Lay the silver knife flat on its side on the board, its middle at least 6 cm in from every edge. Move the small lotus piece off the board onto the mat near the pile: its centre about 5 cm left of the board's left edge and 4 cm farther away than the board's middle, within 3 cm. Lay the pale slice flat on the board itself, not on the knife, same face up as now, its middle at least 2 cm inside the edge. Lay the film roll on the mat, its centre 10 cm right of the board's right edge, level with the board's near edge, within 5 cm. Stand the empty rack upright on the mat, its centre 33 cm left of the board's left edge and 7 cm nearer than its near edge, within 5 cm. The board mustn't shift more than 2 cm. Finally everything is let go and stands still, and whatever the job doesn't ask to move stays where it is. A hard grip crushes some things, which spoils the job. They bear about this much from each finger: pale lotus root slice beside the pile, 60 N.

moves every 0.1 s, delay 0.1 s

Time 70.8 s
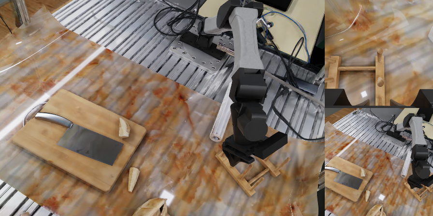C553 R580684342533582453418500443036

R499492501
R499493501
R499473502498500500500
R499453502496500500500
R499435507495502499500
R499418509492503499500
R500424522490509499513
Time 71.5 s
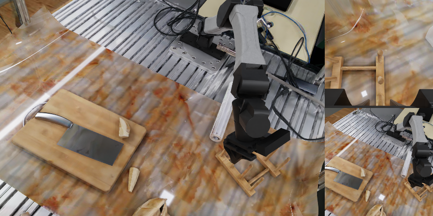C553 R580676343532581452417500444036

R501439534490515499513
R502461537493516499507
R503473531492518498508
R502479526490520498510
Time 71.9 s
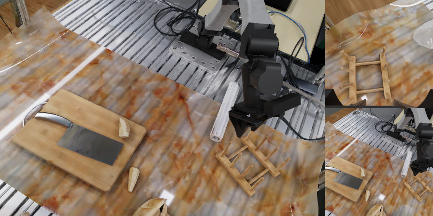C553 R581661355526578443411497455053

R500482523491519498506
R500479524489521498507
R501477524486522498507
R500482522488520498505
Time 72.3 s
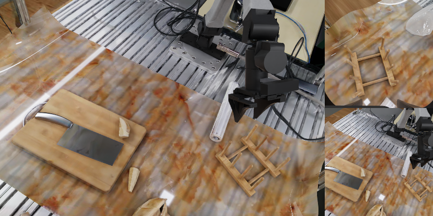C553 R582660369513575435404495474068

R500488523488520498504
R499494523488522498500
R498499524490520498500
R498503524490520498500
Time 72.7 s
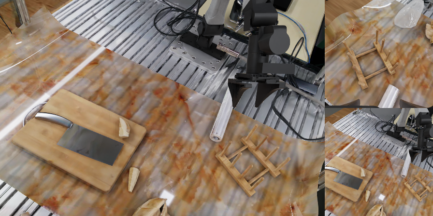C553 R584662380502571429401494491071

R498505522488521497500
R497509524489521497500
R499513524489521497500
R499514521488521497500
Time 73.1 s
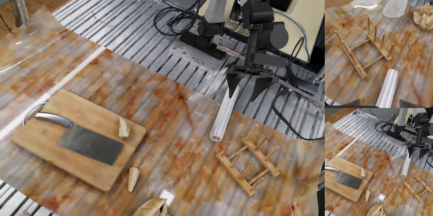C553 R584668390491567426400493507071

R498515521488520497500
R497509514490517497500
R497505510490516497500
R498502507490514497500
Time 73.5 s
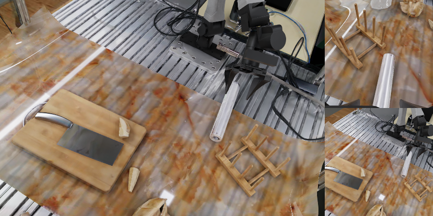C553 R584676398478563425403494523071

R499503509491512497500
R499504508492510497500
R499501506493509497500
R500500504494508497500
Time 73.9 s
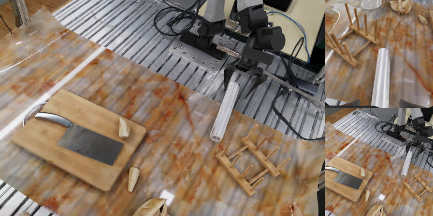C553 R584679402472560425405496531071

R500499503494507497500
R500499503495506498500
R500501504495505498500
R500500504496505498500
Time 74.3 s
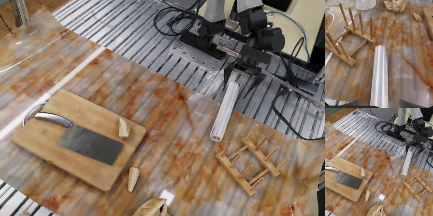C553 R584680404469558424407497536071

R500500503496504498500
R500497500497503498500
R500496499497502499500
R500496498498501499500
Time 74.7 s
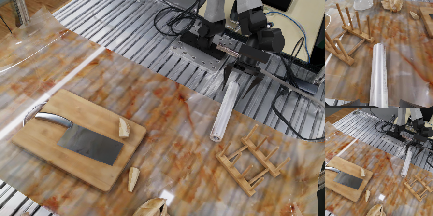C553 R584681405468557424408498538071

R500496498
R501496499
R501496499
R501497499
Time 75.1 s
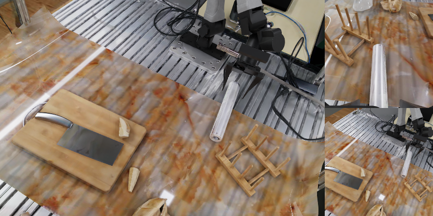C553 R584681405468556424408499539071

R500498499
hold
hold
R497510489
R493519481
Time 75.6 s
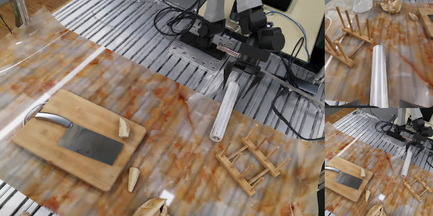C553 R584680403468555423408501539071

R492525478
R492531483502498501500
R498527486502496500500
R501523488501495500500
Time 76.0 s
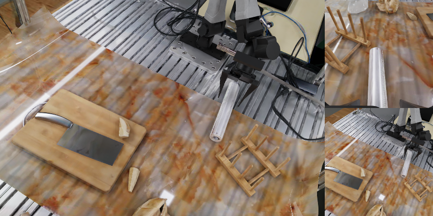C553 R581688398465554424409500542071

R502520490501495500500
R502515493502495500500
R501515496503496500493
R500515497503496500493
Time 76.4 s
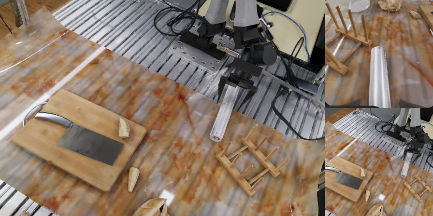C553 R581690396466553422409502541068

R500518498504496500500
R499520499505496501500
R499520499505497501500
R499518500505497501500
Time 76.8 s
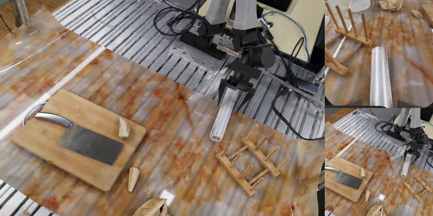C553 R581693395466553422409502541064

R499515501504497501500
R499512502504497501500
R499512502505496501500
R499512503505496501500
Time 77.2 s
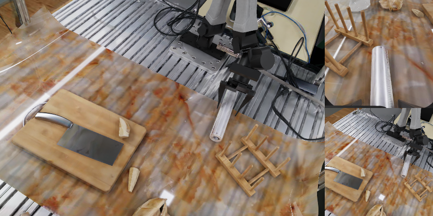C553 R581693394466553422409503541064

R499512503505497501500
R499511504505497501500
R500507503503498501500
R500503502
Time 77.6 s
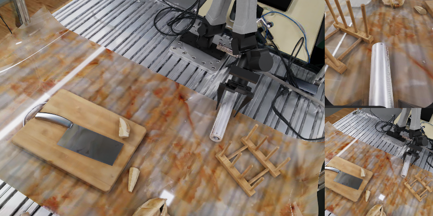C553 R581696395468555423408500539064

hold
hold
hold
R500501500500500500464
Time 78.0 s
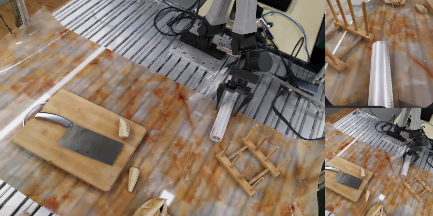C553 R581696395468555423408500538064

R500500500500500500464
R500500500500500500478
R499500500500500500490
R499500500500500500490
